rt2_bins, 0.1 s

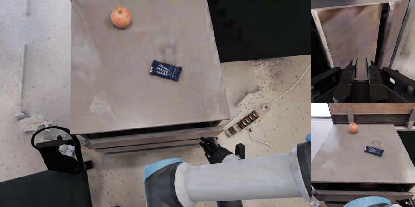R 278 -204 -146, 64 34 -69, -74 4 -67, 17. Camera 154 18 889, 30 -5 -95, -16 -99 0

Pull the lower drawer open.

0 126 128 128 127 128 128 81
